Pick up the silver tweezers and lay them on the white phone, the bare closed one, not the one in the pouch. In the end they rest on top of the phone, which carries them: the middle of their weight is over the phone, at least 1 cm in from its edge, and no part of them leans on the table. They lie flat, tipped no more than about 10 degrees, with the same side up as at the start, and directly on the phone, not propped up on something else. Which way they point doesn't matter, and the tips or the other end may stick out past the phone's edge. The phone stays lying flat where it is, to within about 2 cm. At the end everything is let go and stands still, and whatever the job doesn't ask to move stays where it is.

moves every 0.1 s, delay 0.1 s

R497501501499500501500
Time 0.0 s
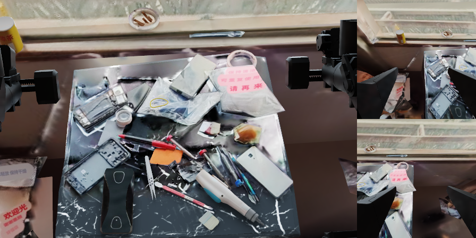C555 R574687408496565576600500505086 L419682397495560580600502505087

R488504505497498502500
R475509509493496503500
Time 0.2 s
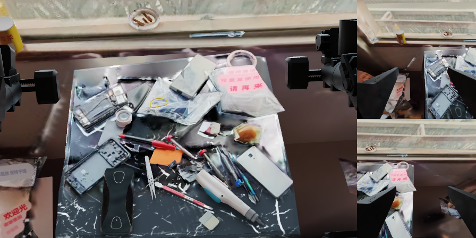C555 R573688409495565576600500506086 L419682397495560580600502505086

R460514512489495505500
R448520513485495506500
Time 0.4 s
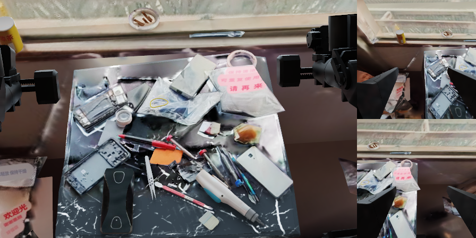C555 R567690411492569572600503509086 L419682397495560580600502505086

R437525511482494506500
R428530506481494505500
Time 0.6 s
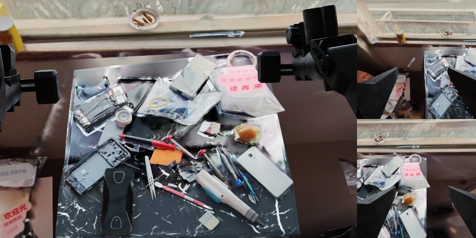C555 R556694413486576563599508512086 L419682397495560580600502505086

R420536498479494503500
R416542489478495500500
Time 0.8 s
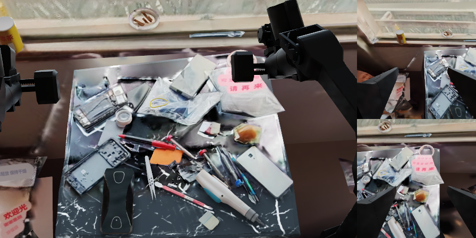C555 R541701414482584552598513514086 L419682397495560580600502505086

R415546479478495497500
R418549470480495495500
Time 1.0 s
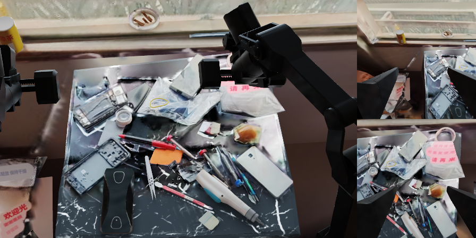C555 R524710412481591537598514516086 L419682397495560580600502505086

R424551462482496493500
R433550456484497491500
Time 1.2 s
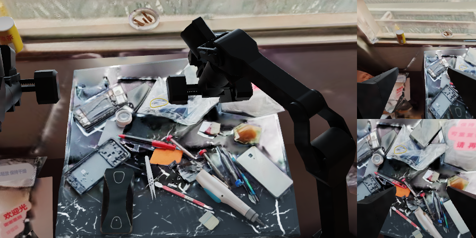C555 R508720405484596524598512517086 L419682397495560580600502505086

R443547453486498490500
R454541454489498491500
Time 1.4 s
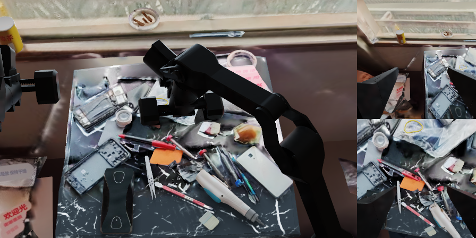C555 R495730396490599513598508518086 L419682397495560580600502505086

R466535460492498492500
R477526469494499493500
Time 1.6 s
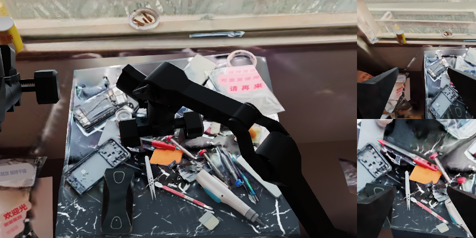C555 R486739387496600506598503519086 L419682397495560580600502505086

R487515482497500496500
R495505494
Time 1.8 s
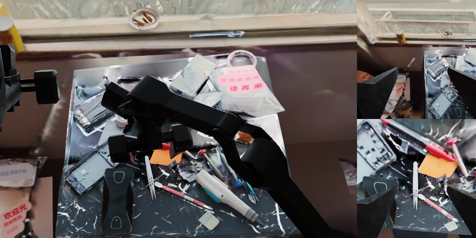C555 R483743382500600503598499521086 L419682397495560580600502505086

hold
hold
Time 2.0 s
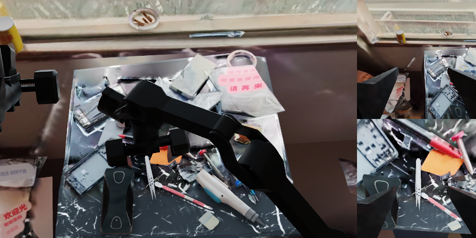C555 R482744381501600502598499520086 L419682397495560580600502505086

hold
hold
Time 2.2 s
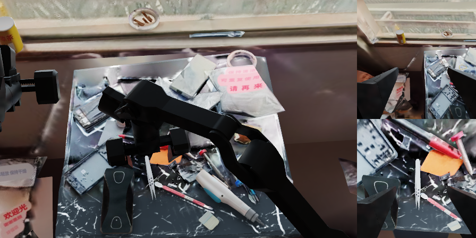C555 R482744381501600502598499520086 L419682397495560580600502505086

hold
R499502498499500499460
R498505496499500499460
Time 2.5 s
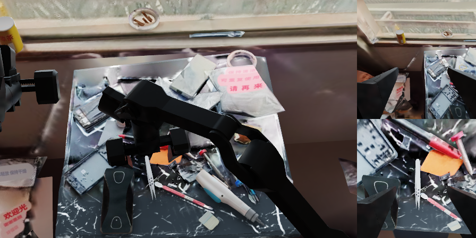C555 R482744381501600502598499520079 L419682397495560580600502505086

R499504497499500499460
R498505496499500499474
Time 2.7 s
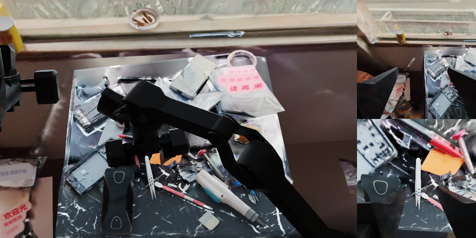C555 R482745380502600502598498520050 L419682397495560580600502505086

R498506497
R499505497
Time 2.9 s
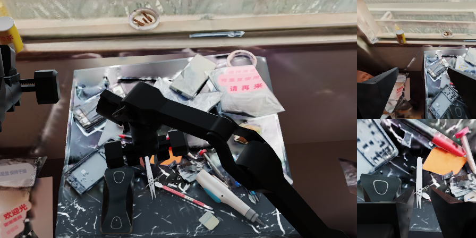C555 R481746380502600501598498520025 L419682397495560580600502505086

R499505498500500499500
R499504498
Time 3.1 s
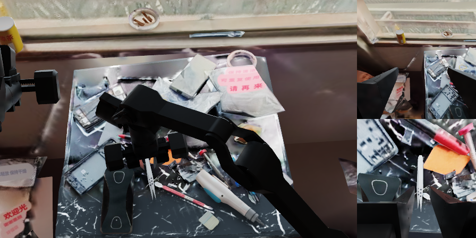C555 R481747379503600501598497520024 L419682397495560580600502505086

R499504499500501499500
R500506498
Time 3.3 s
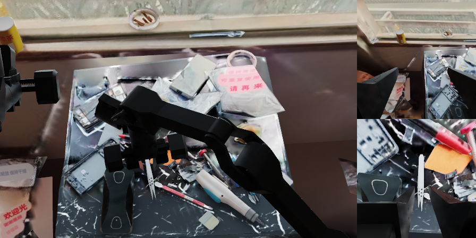C555 R480748378503600501598497520024 L419682397495560580600502505086

R500505499
R499505498499500499500
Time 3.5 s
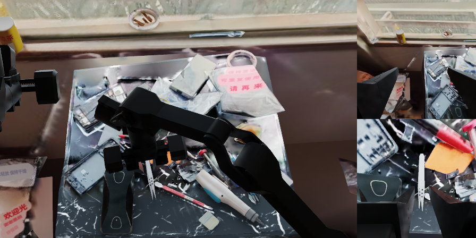C555 R480748378503600501598497519024 L419682397495560580600502505086

R499503499
R500503500
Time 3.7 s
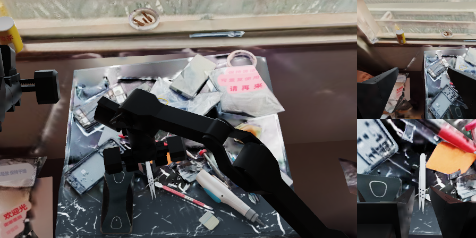C555 R480749378504600500598496520024 L419682397495560580600502505086

R500504500
R500505500
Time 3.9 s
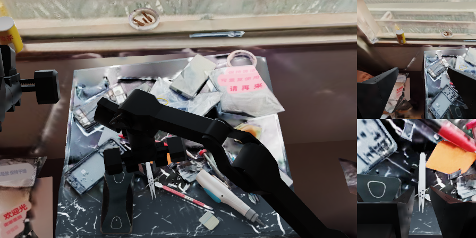C555 R480750378504600500598496520024 L419682397495560580600502505086

R500505500
R500505500
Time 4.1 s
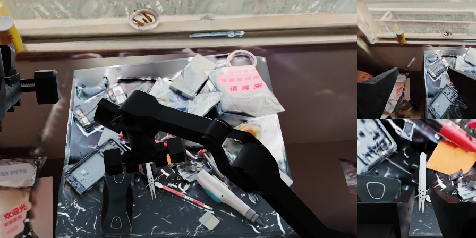C555 R480751378504600500598496520024 L419682397495560580600502505086

R500505500
R500504500
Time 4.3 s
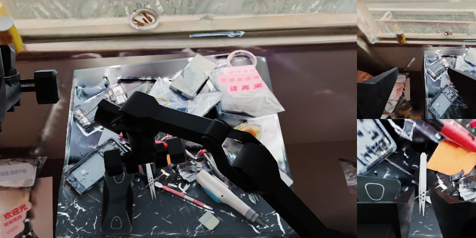C555 R480752378504600500598496520024 L419682397495560580600502505086

R501504500
R501503500
